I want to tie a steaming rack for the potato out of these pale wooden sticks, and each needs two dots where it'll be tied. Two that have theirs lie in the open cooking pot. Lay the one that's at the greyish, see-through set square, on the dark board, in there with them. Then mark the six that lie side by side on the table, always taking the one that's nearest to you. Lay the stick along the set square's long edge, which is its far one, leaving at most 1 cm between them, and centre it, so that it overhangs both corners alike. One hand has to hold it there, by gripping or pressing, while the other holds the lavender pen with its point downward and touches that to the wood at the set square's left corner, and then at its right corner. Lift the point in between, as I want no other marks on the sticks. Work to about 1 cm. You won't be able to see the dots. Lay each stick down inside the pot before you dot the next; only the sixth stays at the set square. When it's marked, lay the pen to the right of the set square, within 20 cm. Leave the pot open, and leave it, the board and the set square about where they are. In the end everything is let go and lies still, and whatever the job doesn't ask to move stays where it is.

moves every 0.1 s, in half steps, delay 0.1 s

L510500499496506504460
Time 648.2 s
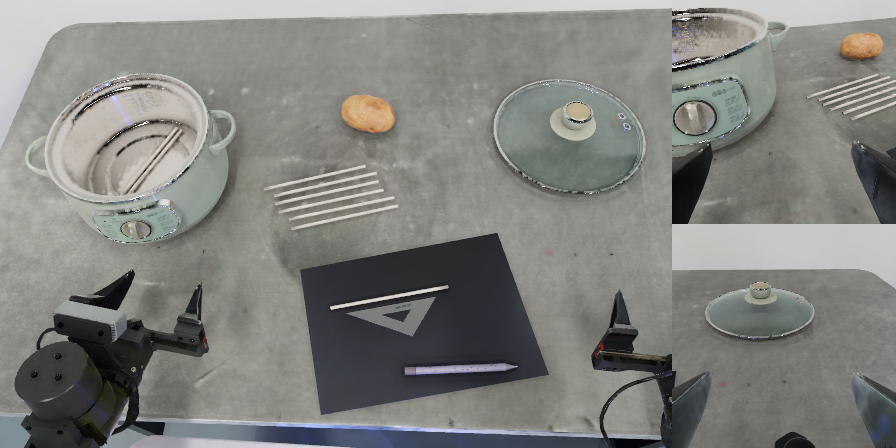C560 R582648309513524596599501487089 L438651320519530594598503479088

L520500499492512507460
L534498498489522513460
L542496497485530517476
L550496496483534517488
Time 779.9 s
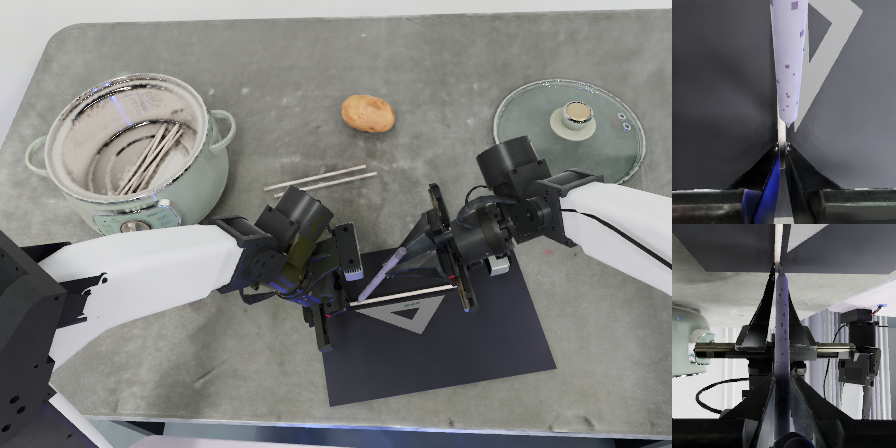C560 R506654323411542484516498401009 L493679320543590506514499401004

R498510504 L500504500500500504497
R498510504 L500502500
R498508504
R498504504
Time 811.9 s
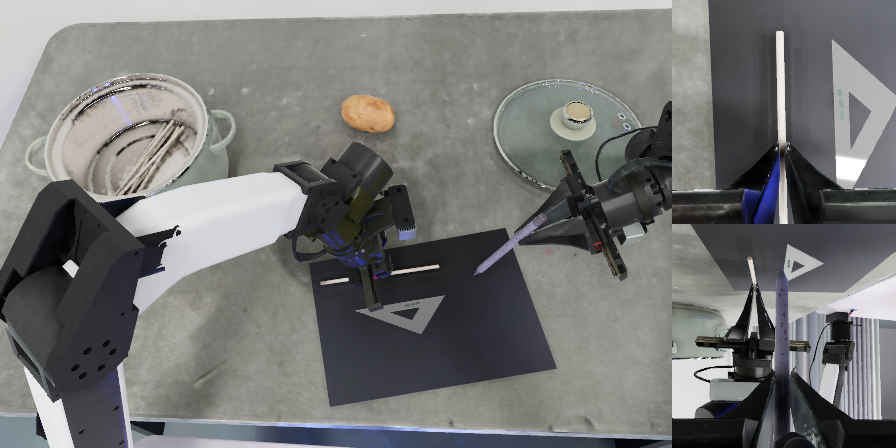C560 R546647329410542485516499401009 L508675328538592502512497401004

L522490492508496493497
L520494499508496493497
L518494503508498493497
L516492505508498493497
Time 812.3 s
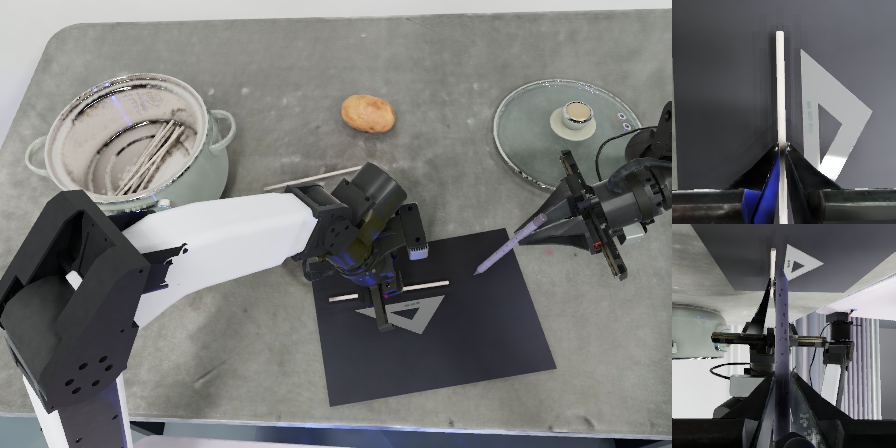C560 R546647329410542485516499401009 L510677324538592502513497401004

L513494509506498494497
L511496513506498494497
L511498515506498494497
L509498515506498494497
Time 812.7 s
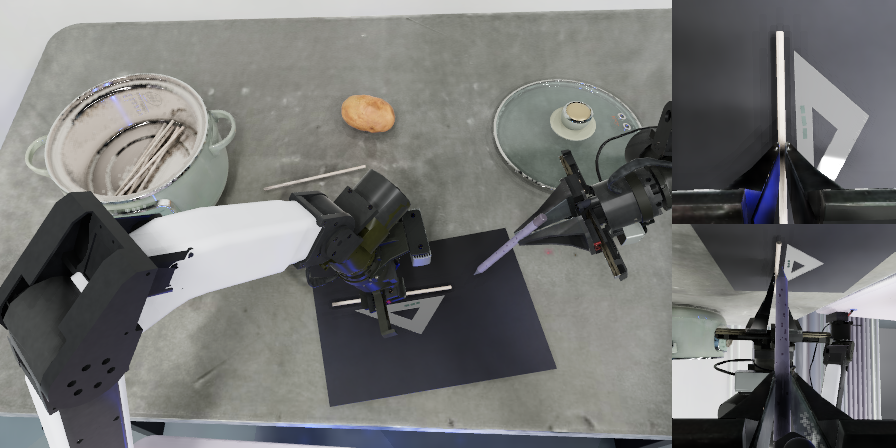C560 R546647329410542485516499401009 L511679323538592503513498401004

L509494515506498494497
L509494513506498496497
L507494514504498496497
L505494514504498496497
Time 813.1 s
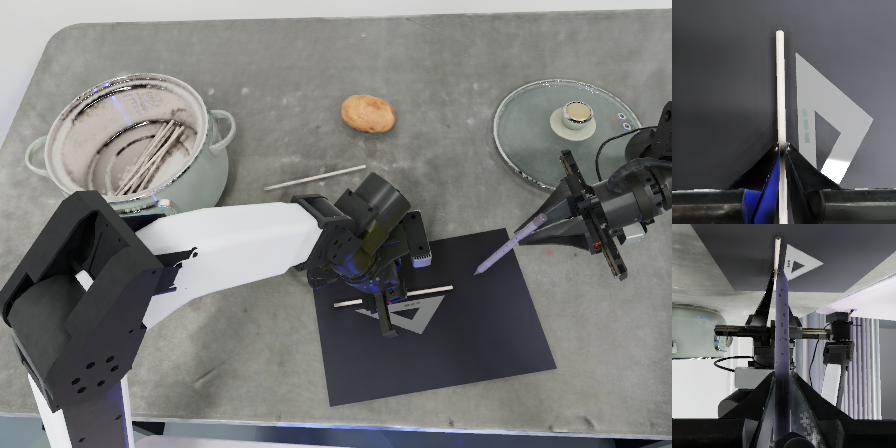C560 R546647329410542485516499401009 L512679324540592503513498401004

L505494512
L505494512
L505492512
L505492512
L503494512
L503494510
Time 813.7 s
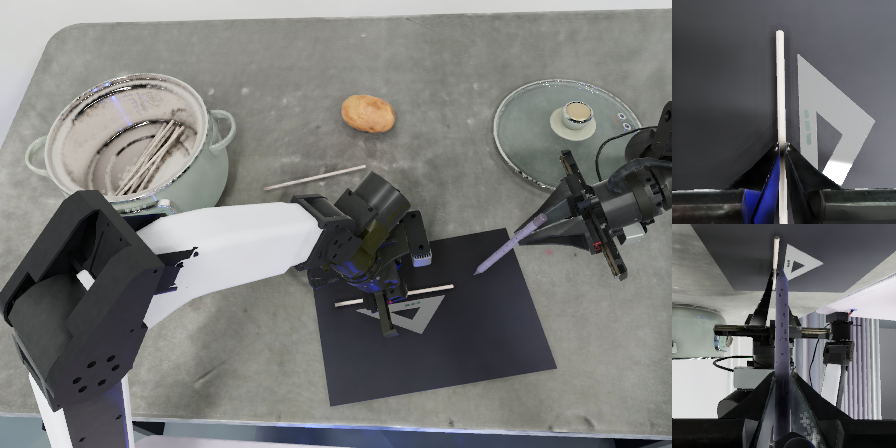C560 R546647329410542485516499401009 L512679324540591504513499401004

L502494506
L502496502
L502496502
L502496502
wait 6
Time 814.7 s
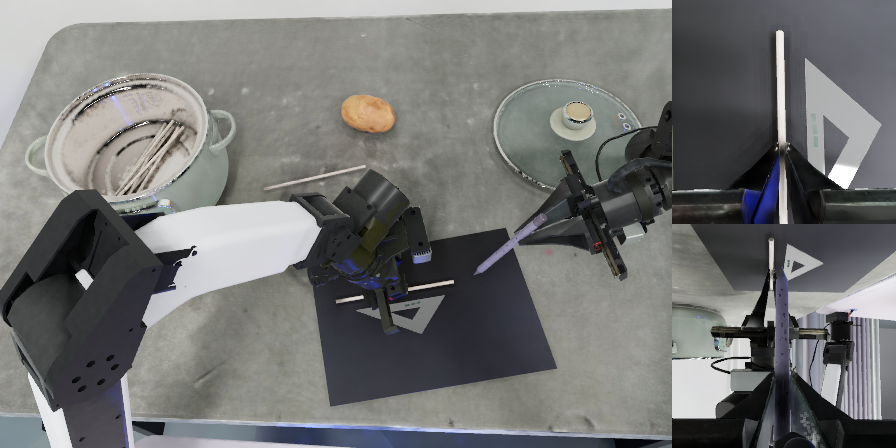C560 R546647329410542485516499401009 L512679325541591505514499401004

hold
L500500498500500500514
L500500498500500500511
L500500498500500500507
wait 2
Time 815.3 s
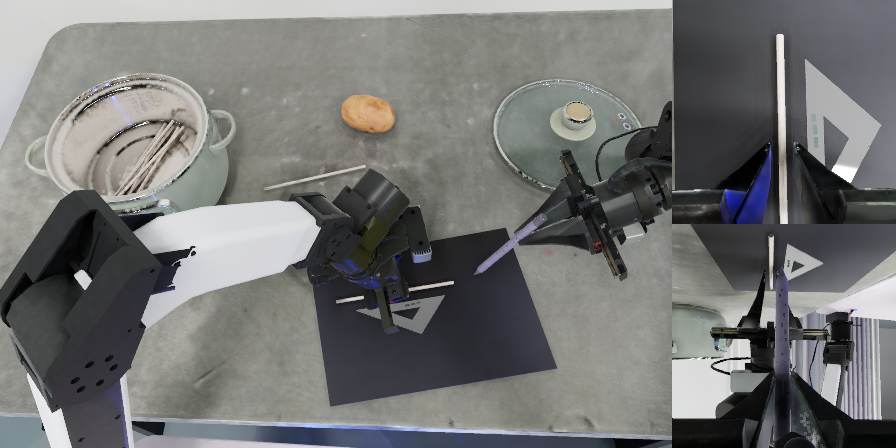C560 R546647329410542485516499401009 L512678325541591505514499401014

hold
L500494500
L500486500
L476488496
L451490493500498502500
L437498490
L441500490
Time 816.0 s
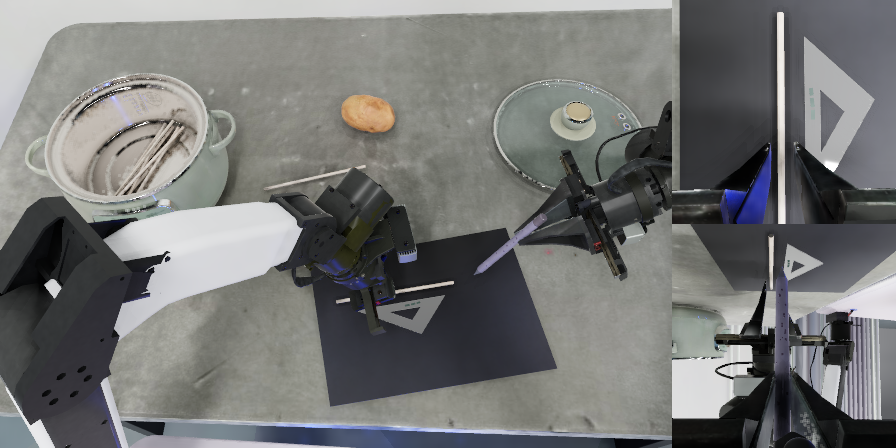C560 R546647329410542485516499401009 L504676324540591506516500401014

L451500491
L466498496
L474500496
L478502496
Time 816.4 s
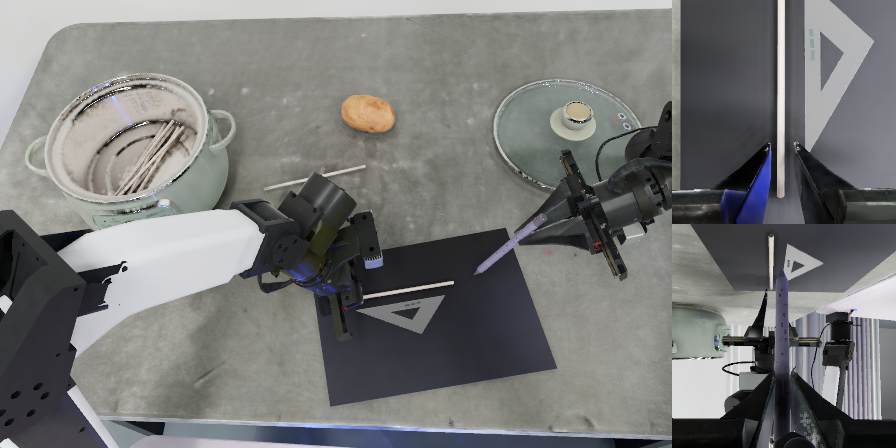C560 R546647329410542485516499401009 L496677323540592506516500401014

L482502495
L486502497
L488502497
L492506499
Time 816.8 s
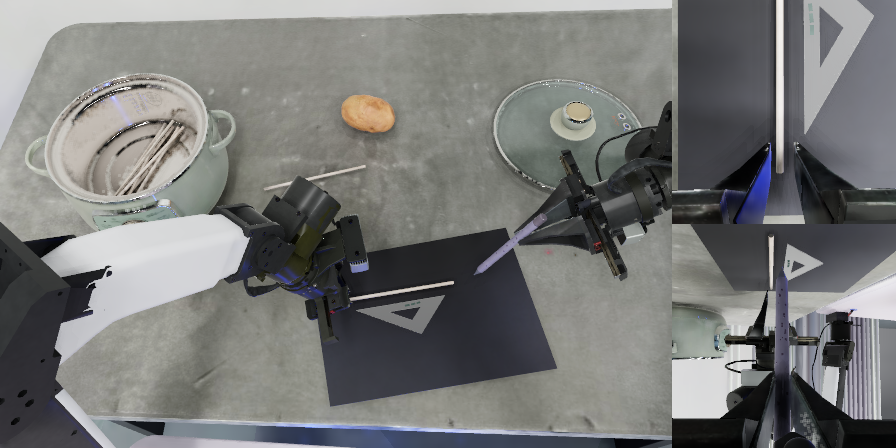C560 R546647329410542485516499401009 L492677322540592506516500401014

L496510500
L500510500
L500510500
L502506500
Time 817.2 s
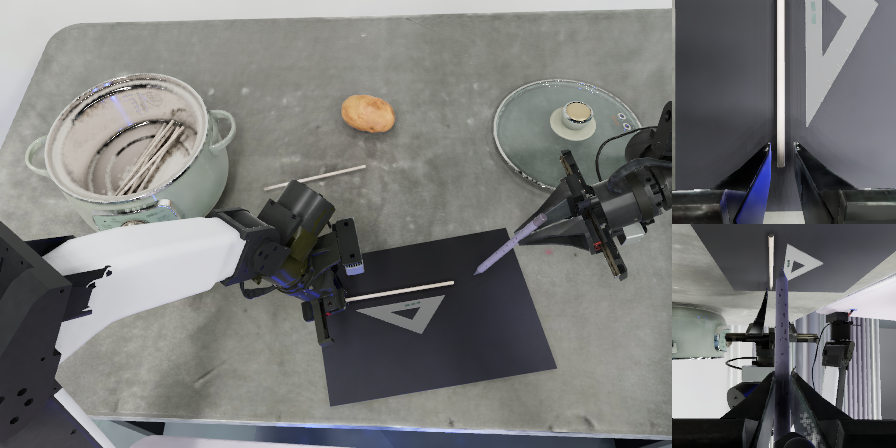C560 R546647329410542485516499401009 L492679322540591506516500401014

hold
hold
hold
hold
hold
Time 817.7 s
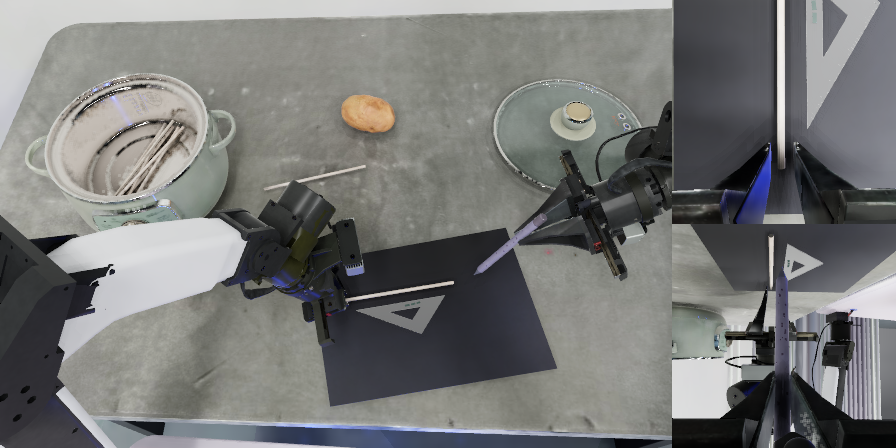C560 R546647329410542485516499401009 L492679322540591506515500401014

hold
hold
L500500500500500498486
L500500498500500498486
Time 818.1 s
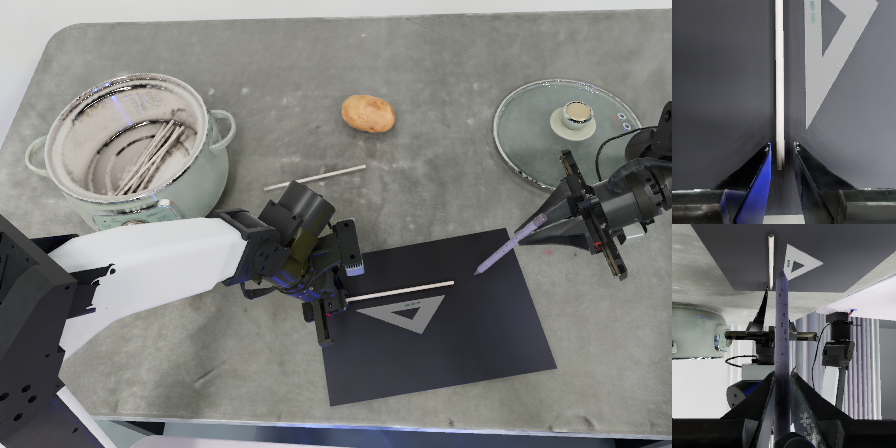C560 R546647329410542485516499401009 L492679322541591506515499401004

hold
hold
R480500497 L498494500
R462500495 L498490500500500498497
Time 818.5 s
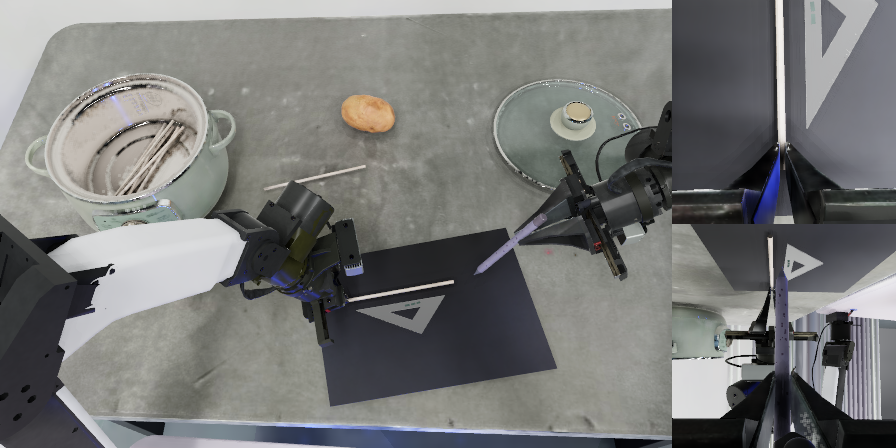C560 R545648329411542485516499401009 L492679322541591506515499401004

R437502494 L502488498
R427506495 L504488498502500496497
R424508497 L504490496
R452504503 L504494498
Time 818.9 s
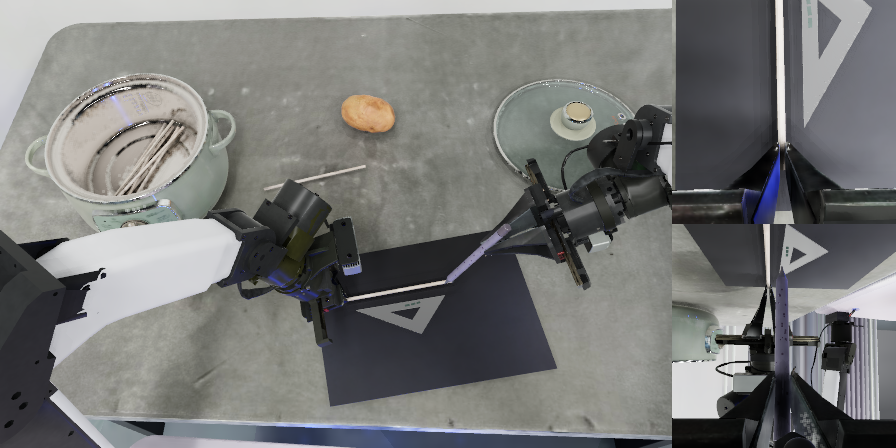C560 R532649326411542483518499402009 L492677321542590506515500401004

R452504503 L506498496
R440506496 L508500495
R423506493 L510500493
R450502502 L506500498
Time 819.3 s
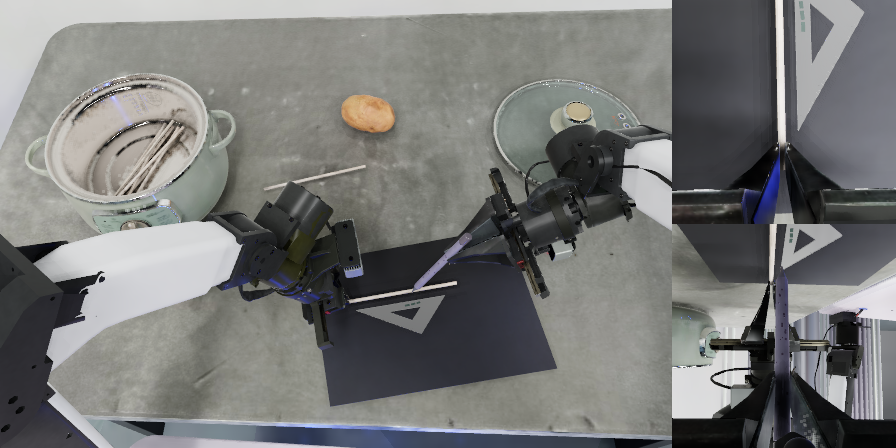C560 R521650325411543483518499402009 L493677320543590506514500401004

R456504505
R456506501 L500502502
R452504499
R460504503
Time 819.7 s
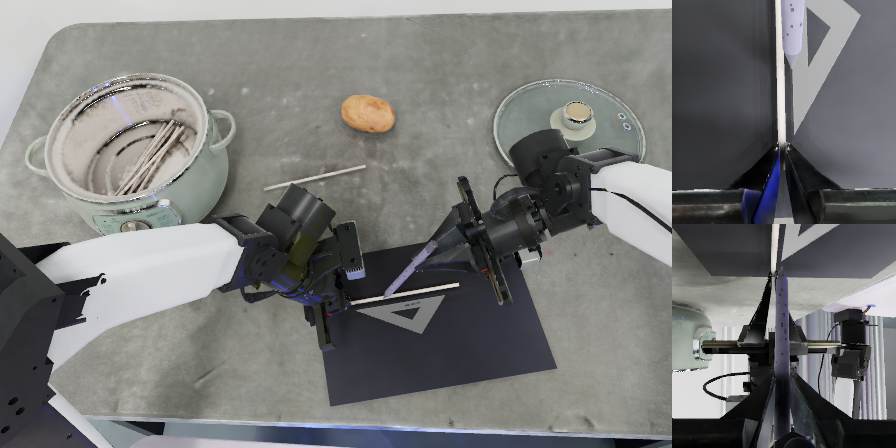C560 R513651324411542483517498402009 L493678320543590506514500401004

R468504504 L500502500
R476502504
R482504505 L500504500
R486508503 L500504500500500502497
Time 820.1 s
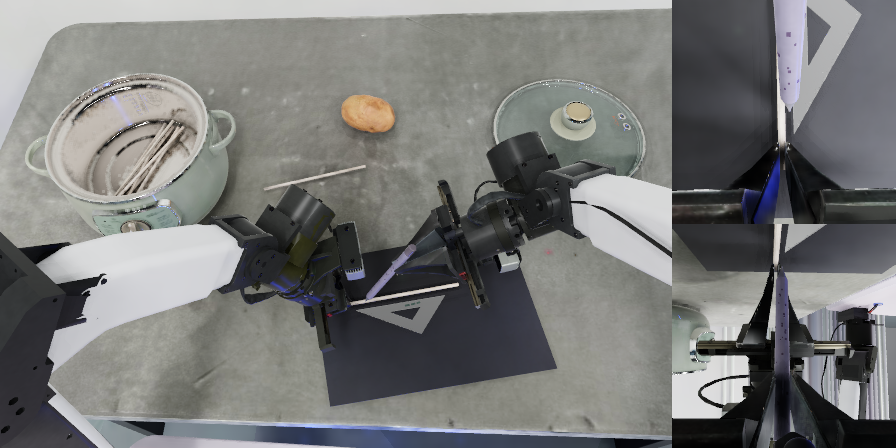C560 R508652323411542484517498401009 L493678320543590506515500401004

R486510503
R486510503 L498502500
R490510505 L500502500500500502497
R494510506 L500504500498500504497
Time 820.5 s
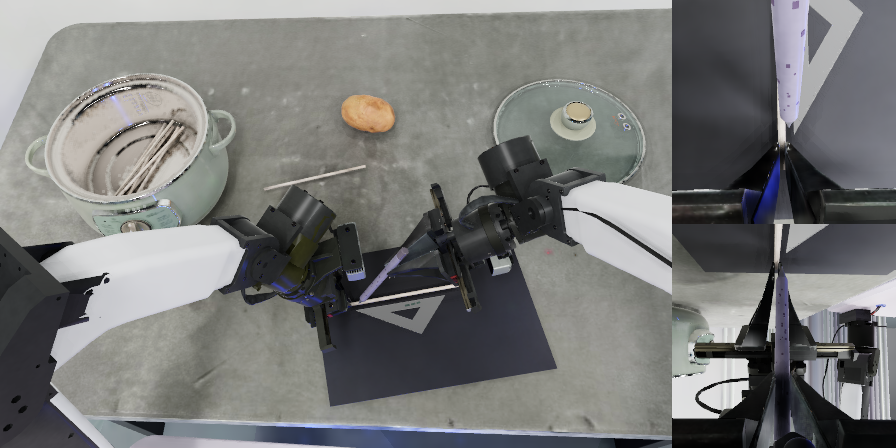C560 R506654323411542484517498401009 L493678320542590506514500401004

R496510504 L500504498
R498508504 L498504498500500504497
R498506504
R498504504
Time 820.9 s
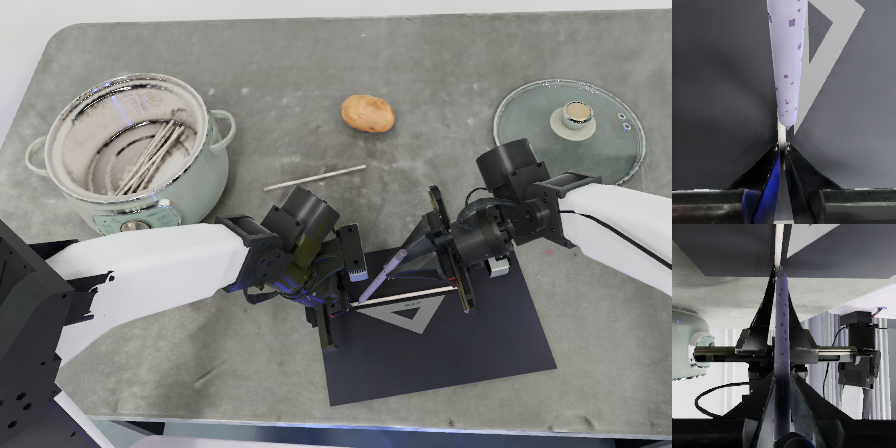C560 R506655323411542484517497401009 L493679320541591506514500401004

R498502504
R498502504
R498502504
R498502504
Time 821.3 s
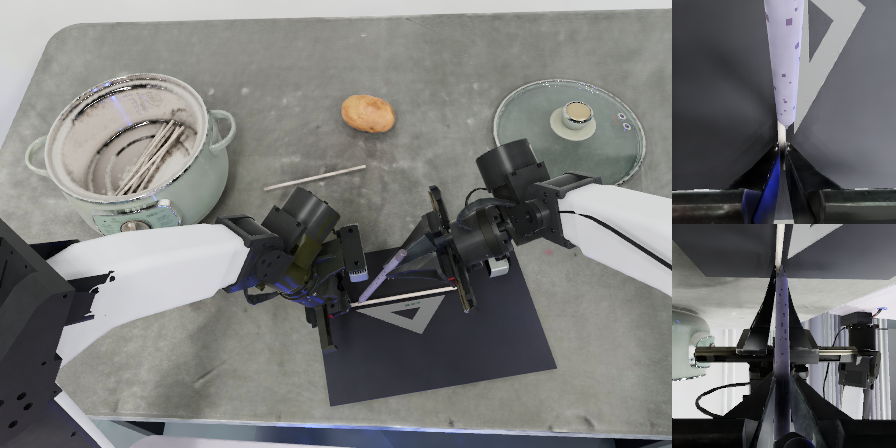C560 R506655324411542484516498401009 L493679320540591506514500401004

hold
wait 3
R498500500
R498502500
hold
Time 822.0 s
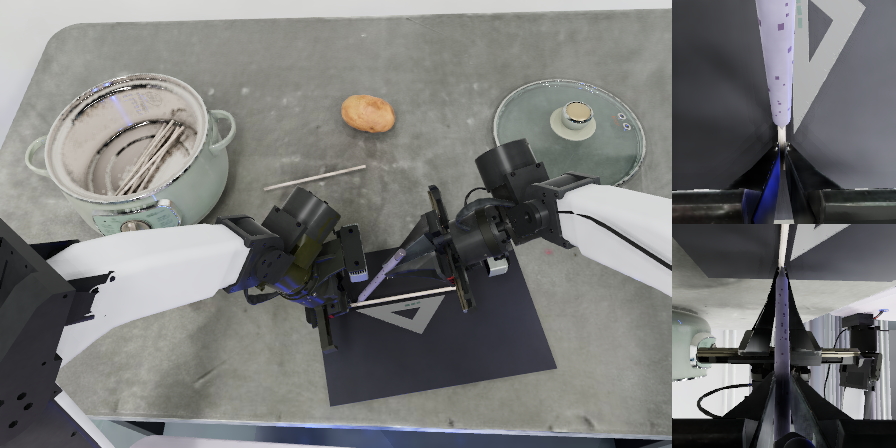C560 R506655324411542485516499401009 L493679320540591506514500401004

hold
R502502500
R502504500
hold
R500504500
hold
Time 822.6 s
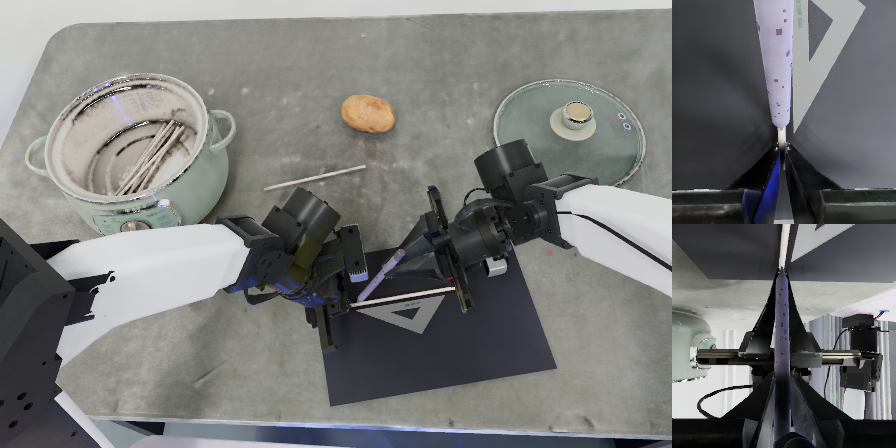C560 R506656324411542485516498401009 L493679320540591506514500401004

hold
R502502500
R502504500
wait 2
R500504500
R500504500
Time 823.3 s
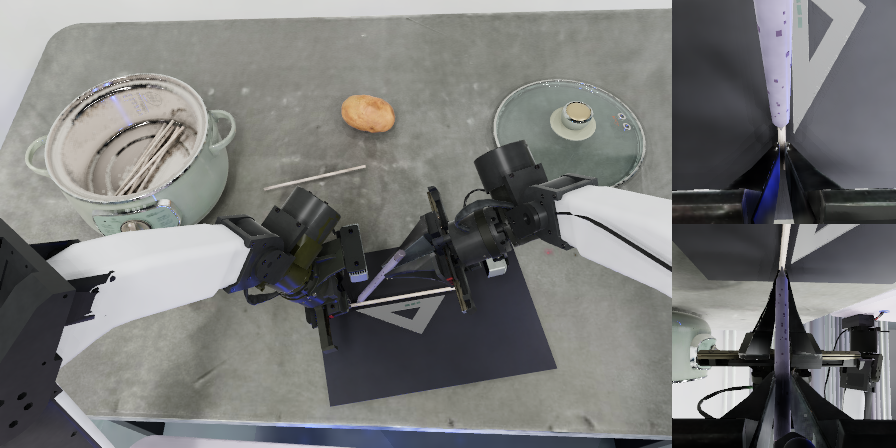C560 R506656324411542485516499401009 L493679320540591506514500401004

R500504500
R502504500
R502504500
R500504500
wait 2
R500492500
R500482500
R506474502
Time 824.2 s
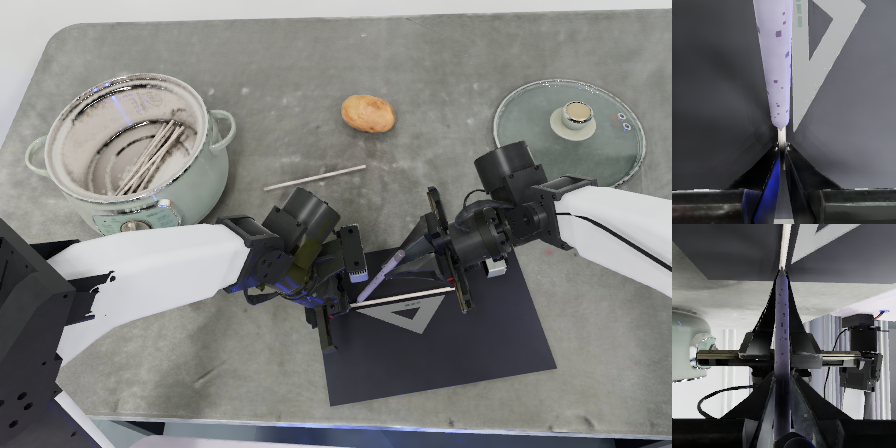C560 R506656324411543485516498401009 L493679320540591506514500401004

R512468501
R538472505
R561478508
R558480504500498506491
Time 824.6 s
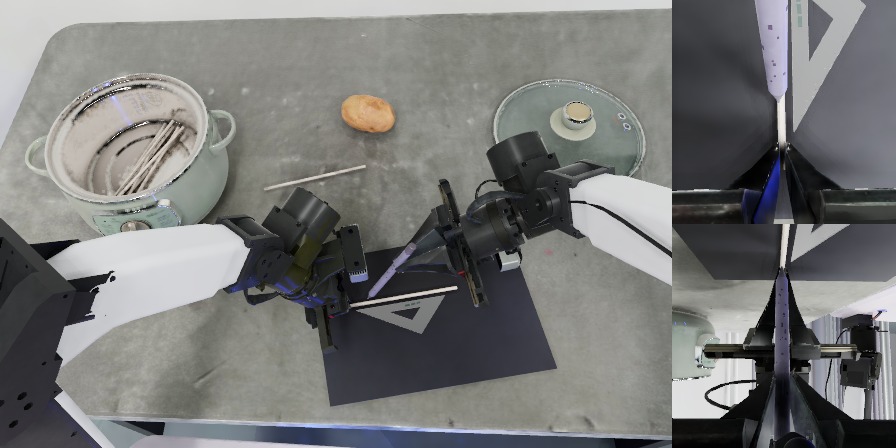C560 R513653326412545486515498401009 L493679320540591506514500401004

R558484504500496506491
R562484504501496508491
R567486505500496506491
R540486501500496506491
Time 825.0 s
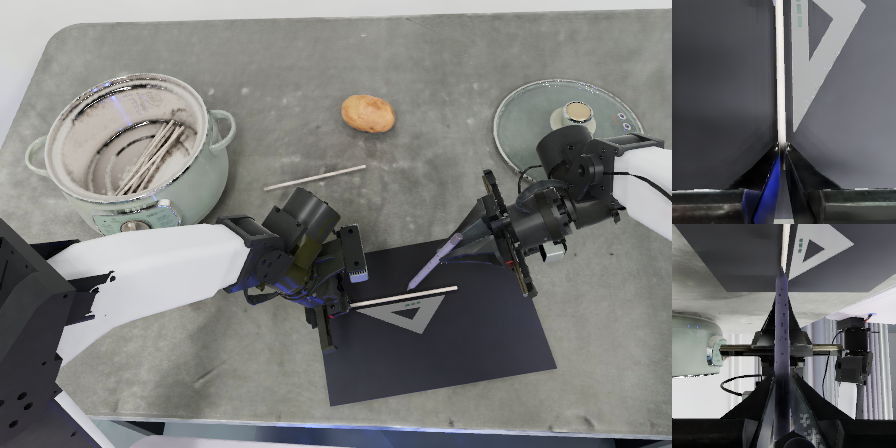C560 R527653328412544485515497401009 L493679320540591506514500401004

R530488500502498506491
R532492502502498506491
R534494506
R528494502
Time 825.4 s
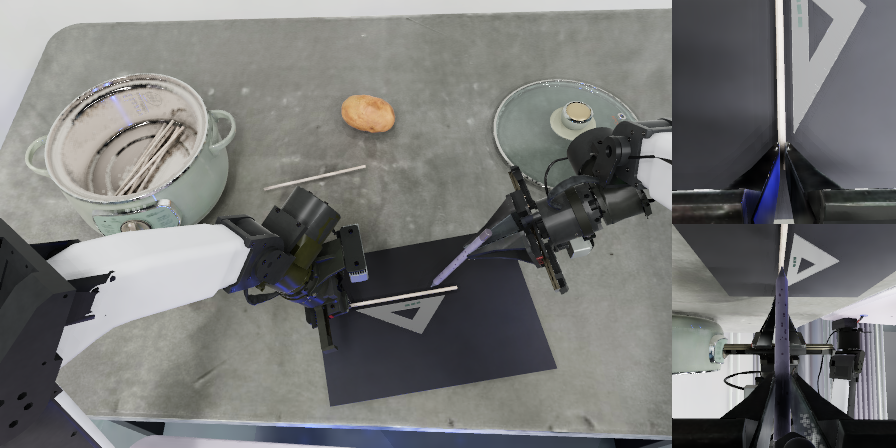C560 R533653328411543485516498401009 L493679320540591506514500401004

R520492503
R512490501
R506496500
R504500502
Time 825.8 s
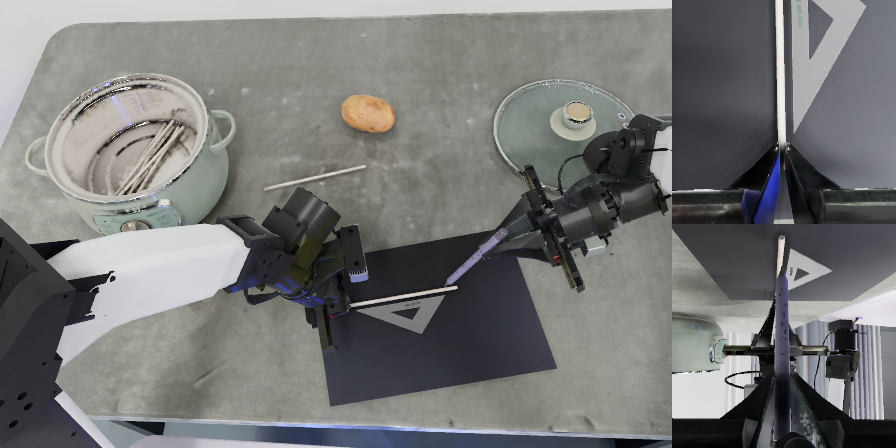C560 R537653328411543484517498401009 L493679320540591506514500401004

R506504502
R504502502
R500500502
R498498500
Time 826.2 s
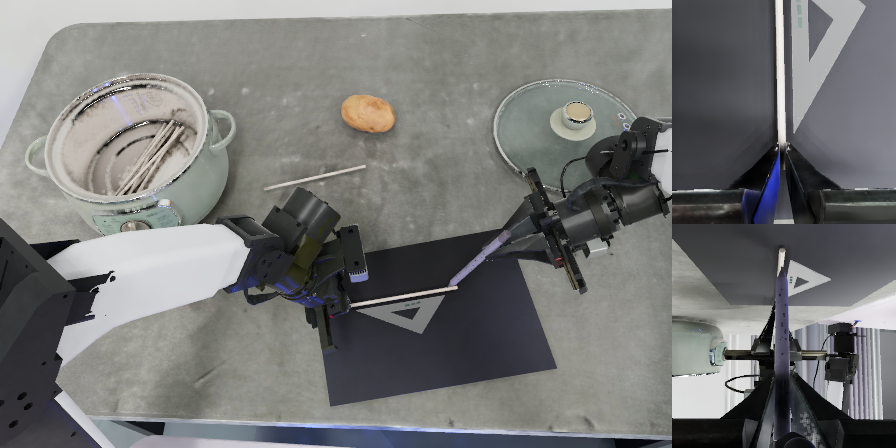C560 R538655328411543484517498401009 L493679320540591506514500401004

R498498500
R498498502
R498496502
R498494502
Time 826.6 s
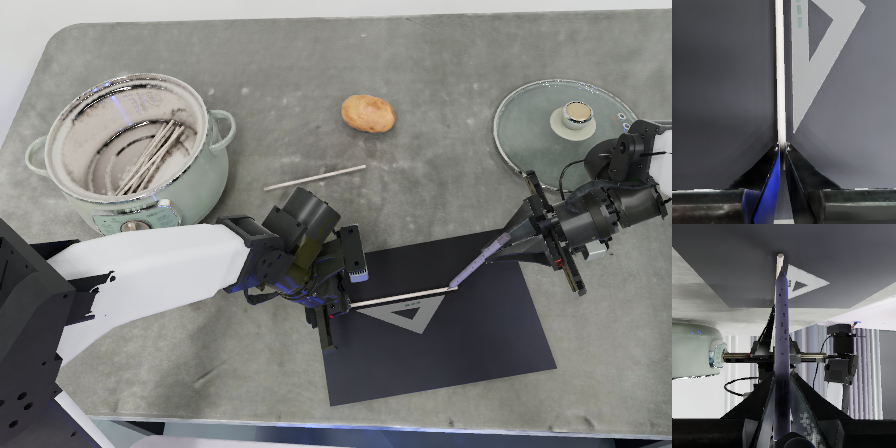C560 R538656328411543484517498401009 L493679320540591506514500401004

R498492502
R498492502
R498492502
R498492502
R498492502
R498494502
R498496500
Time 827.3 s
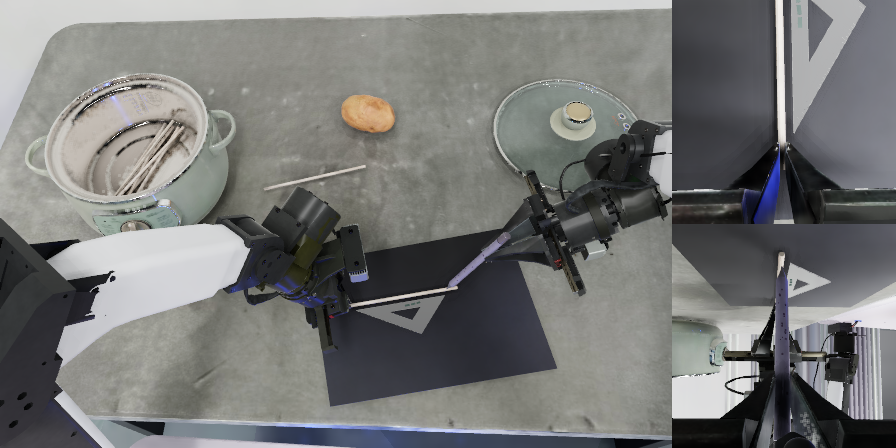C560 R538656328411542484516498401009 L493679320540591506514500401004

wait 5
R500500498
hold
hold
R500502500
hold
R500504500
hold
hold
R500504500
R500504500
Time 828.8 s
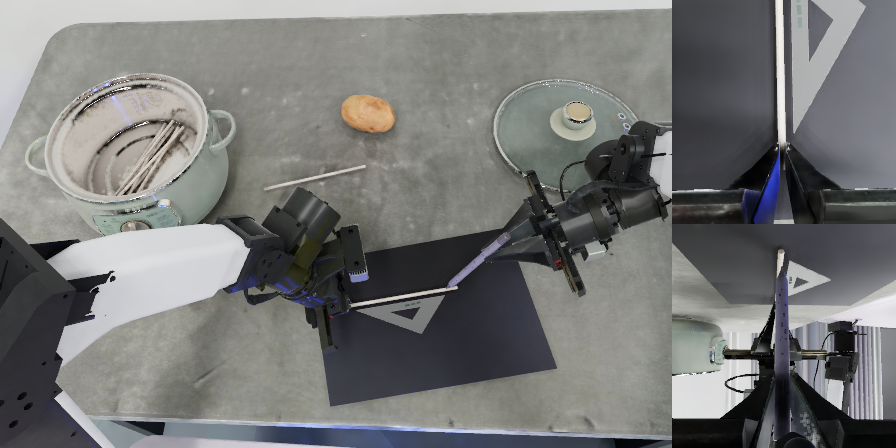C560 R538656328411542485516498401009 L493679320540591506514500401004

R500504500
R500504500
R500504500
hold
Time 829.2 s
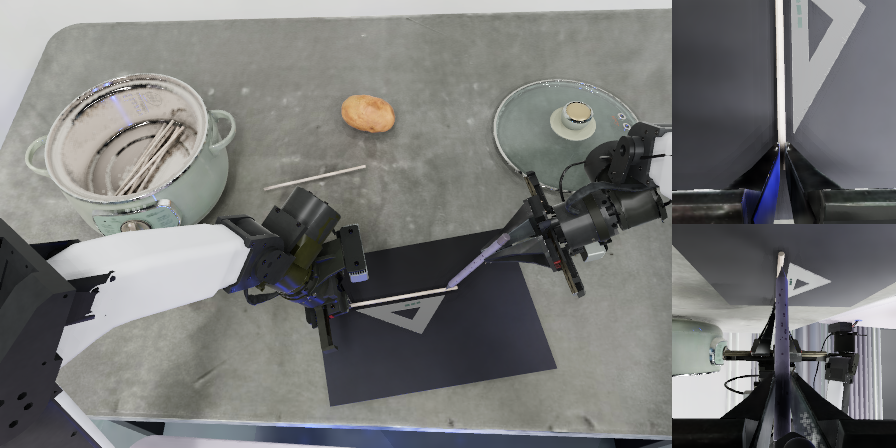C560 R538656328411542485516499401009 L493679320540591506514500401004

R500504500
R500504500
R500504500
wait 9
R502494500
R502484500
R510472501
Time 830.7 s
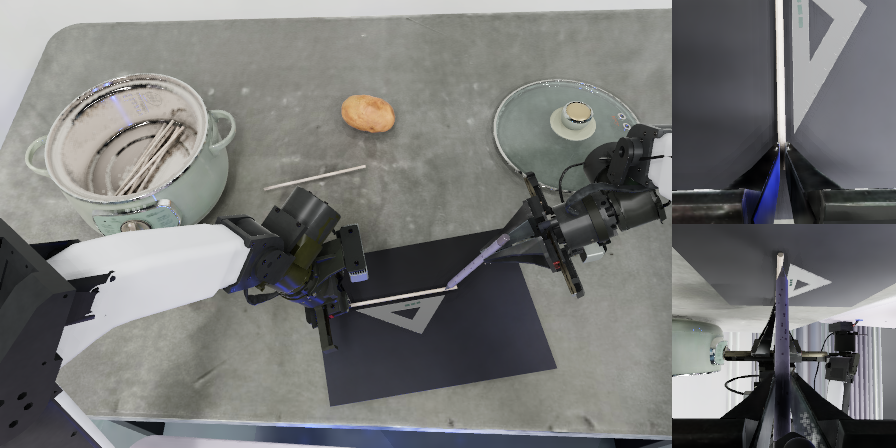C560 R538656328411542485516499401009 L493679320540591506515500401004

R518462503
R532454502 L500490500
R542454503 L500480500
R536466499 L484460501500496500497
